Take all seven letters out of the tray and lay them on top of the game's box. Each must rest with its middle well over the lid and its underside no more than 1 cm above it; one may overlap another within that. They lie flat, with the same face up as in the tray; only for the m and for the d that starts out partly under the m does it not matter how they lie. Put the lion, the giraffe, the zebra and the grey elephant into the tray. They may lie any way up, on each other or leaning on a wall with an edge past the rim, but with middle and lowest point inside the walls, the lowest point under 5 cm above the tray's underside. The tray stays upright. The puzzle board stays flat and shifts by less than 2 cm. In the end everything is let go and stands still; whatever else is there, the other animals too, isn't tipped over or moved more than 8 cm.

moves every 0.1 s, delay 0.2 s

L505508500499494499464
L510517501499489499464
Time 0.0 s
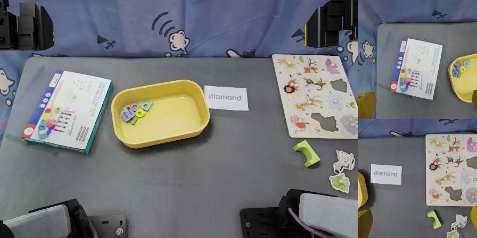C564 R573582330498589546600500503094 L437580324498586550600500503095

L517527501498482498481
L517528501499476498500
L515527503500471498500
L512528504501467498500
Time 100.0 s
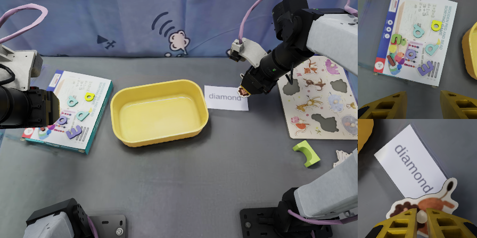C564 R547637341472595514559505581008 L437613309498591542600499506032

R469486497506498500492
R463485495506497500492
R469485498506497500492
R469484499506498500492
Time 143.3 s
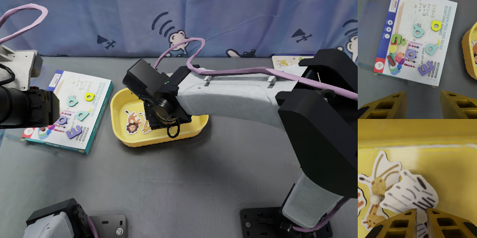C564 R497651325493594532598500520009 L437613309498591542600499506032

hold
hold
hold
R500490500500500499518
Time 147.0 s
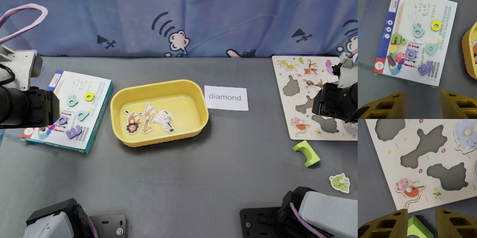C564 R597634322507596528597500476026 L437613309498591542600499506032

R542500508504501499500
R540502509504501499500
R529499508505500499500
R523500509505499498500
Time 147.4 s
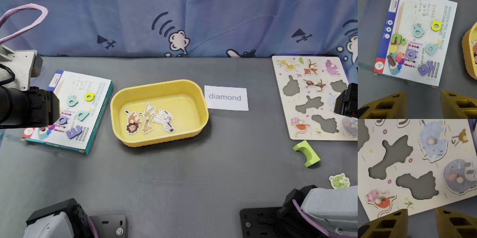C564 R609635322508596527596500471026 L437613309498591542600499506032

R519502509505499498500
R519505508504500499500
R517505507504500499500
R515502507504500499500
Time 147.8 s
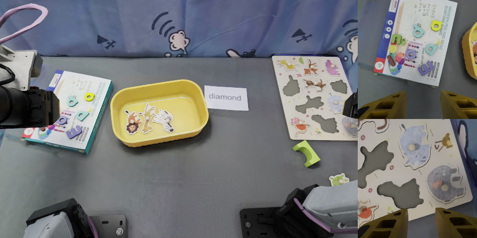C564 R616639322509596528595500470026 L437613309498591542600499506032

R512500507504500499500
R511501506504500500500
R510501505503500500500
R510501505503501500500
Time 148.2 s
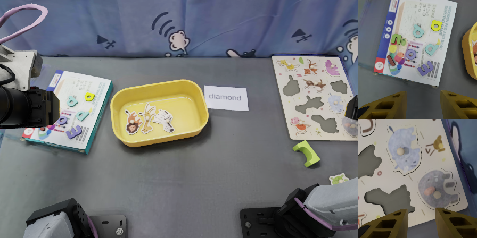C564 R619642323509595528595500469026 L437613309498591542600499506032

R510501505503501500500
R508498505503500499500
R506496504503500499500
R504495504503500500500
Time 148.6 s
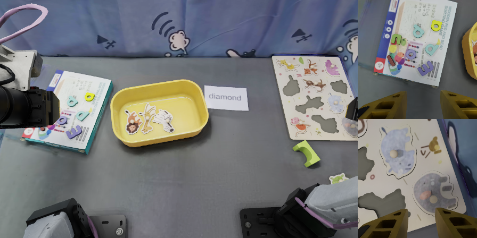C564 R621644323509595528595500468026 L437613309498591542600499506032

R504495503
R503495503
R503495503
R503496503
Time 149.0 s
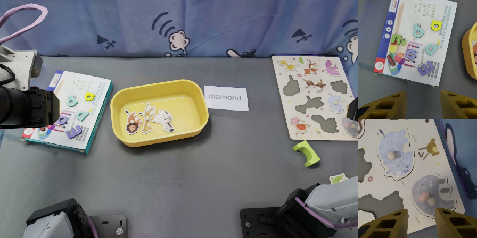C564 R622644323510595529595500468026 L437613309498591542600499506032

R503496503
R502497502
R501498501
hold
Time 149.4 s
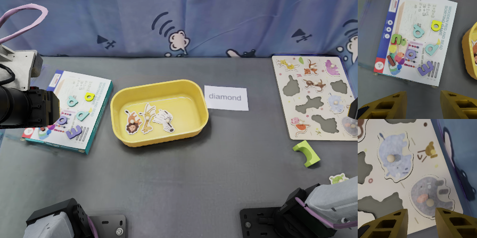C564 R622643324510595531595501468026 L437613309498591542600499506032

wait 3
R503509497
R505516495
R505516495
R502518495
R500518497
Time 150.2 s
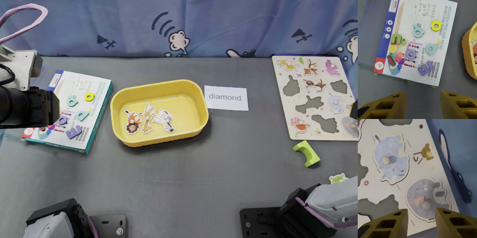C564 R624645323510595531595501468026 L437613309498591542600499506032

R500519497
R499518497
R499514497
R499512498
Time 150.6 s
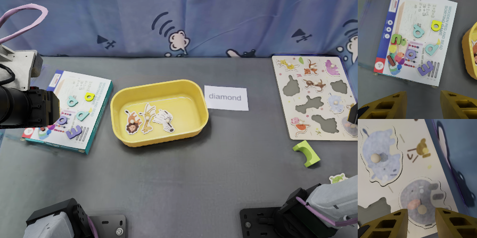C564 R625649323510595531595501468026 L437613309498591542600499506032

R499513498
R498515497
R497515496
R496511496
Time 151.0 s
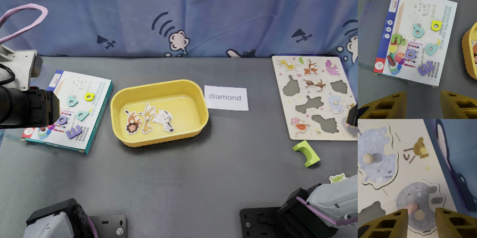C564 R626651323510594531595500468026 L437613309498591542600499506032

R497508497
R497506498
R496506497
R496506497
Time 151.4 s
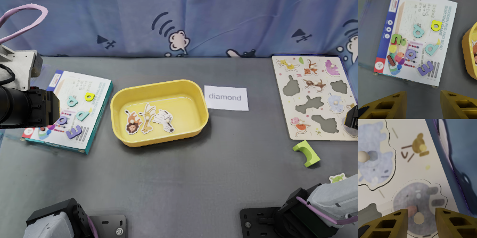C564 R626653323510594532595500468026 L437613309498591542600499506032

R495506497
R496505497
R497503498
R499502499
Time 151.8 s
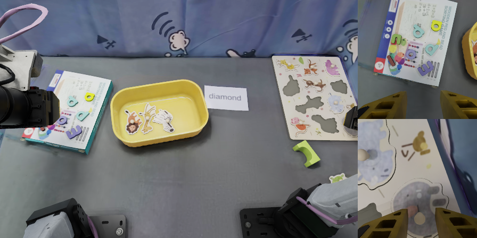C564 R625654322510595531595501468026 L437613309498591542600499506032

hold
hold
hold
hold
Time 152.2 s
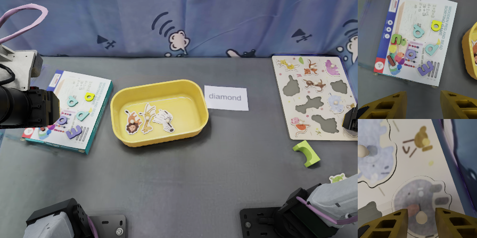C564 R625654322510595531595501468026 L437613309498591542600499506032

R500500500500500500474
R500500500500500500474
R500500500500500500491
R500500500500500500492
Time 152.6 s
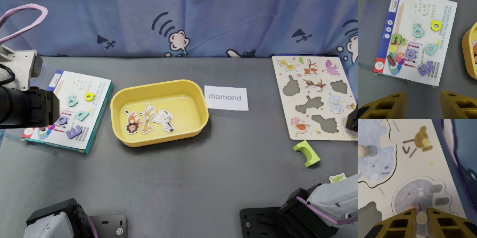C564 R625654322510595531595501468009 L437613309498591542600499506032

R500500500500500500492
R500500500500500500492
R500494500
R500488500
R500476500
R500464500
R494451502501497498492
R486443503502495498492
R471454503501494499492
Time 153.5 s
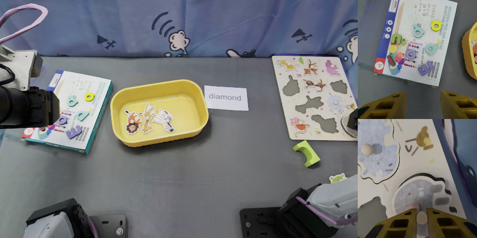C564 R625649322508595530595502469009 L437613309498591542600499506032

R459468503500493500492
R451481502499493501492
R464490498498497501492
R466493497498499501492
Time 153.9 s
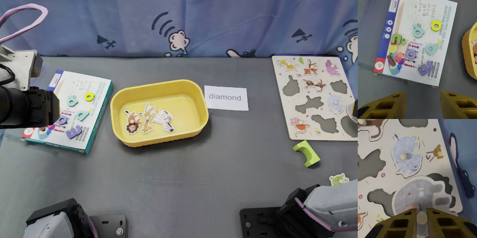C564 R615637324508594533597500478009 L437613309498591542600499506032

R465493499499499500492
R459492499499499499492
R468491499
R471491499500500498492
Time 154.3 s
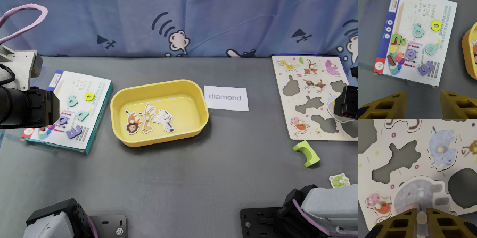C564 R602637325503595532599502484009 L437613309498591542600499506032

R468492499500500498492
R461493499500499498492
R470492499
R472492499500501498492
